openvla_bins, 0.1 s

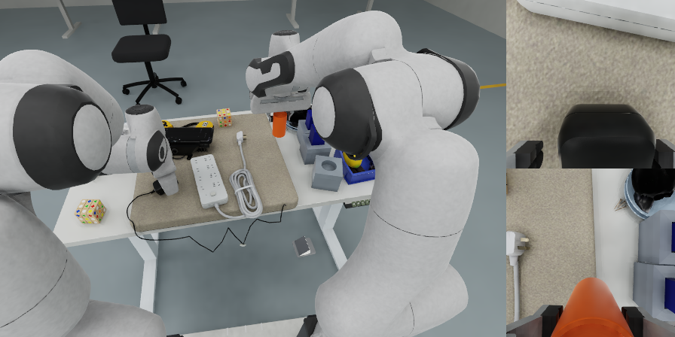R 93 -179 920, 2 68 73, 99 -11 7, 44. L -289 44 867, 0 69 72, 51 62 -59, 73. Camera 728, 0 -69 -72

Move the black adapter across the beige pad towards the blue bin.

120 127 136 128 128 128 124 128 128 128 128 128 128 211
